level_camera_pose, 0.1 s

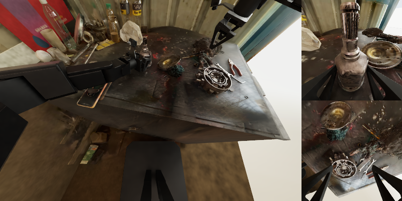R 284 184 399, -14 98 12, 65 0 76, 99. L -36 301 458, 64 21 74, 76 -1 -65, 72. Base. Camera 352, 0 86 50, 100 0 0
R571546350486598512565500576099 L491575365564521574576499435072 B500500500

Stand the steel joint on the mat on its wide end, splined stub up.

R571546350486598512566500576099 L491575365564521574576499435031
